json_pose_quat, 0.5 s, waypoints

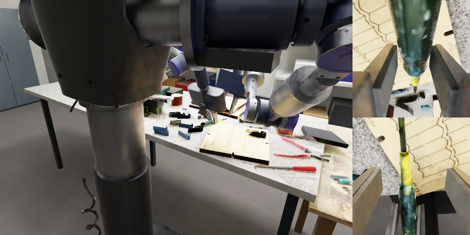R 468 -95 159, -17 15 -98, -23 -97 -10, 47. L 400 -69 129, 42 -8 -91, 21 98 1, 24. Camera -393 -412 503, 76 51 -39, 56 -83 1
{"right": {"position": [0.468, -0.095, 0.159], "rotation": [0.063, -0.987, 0.113, 0.091], "gripper": 0.047}, "left": {"position": [0.400, -0.069, 0.129], "rotation": [0.216, 0.101, 0.971, -0.020], "gripper": 0.024}}

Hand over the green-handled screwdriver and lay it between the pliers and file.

{"right": {"position": [0.462, -0.083, 0.113], "rotation": [0.062, -0.988, 0.108, 0.094], "gripper": 0.046}, "left": {"gripper": 0.000}}
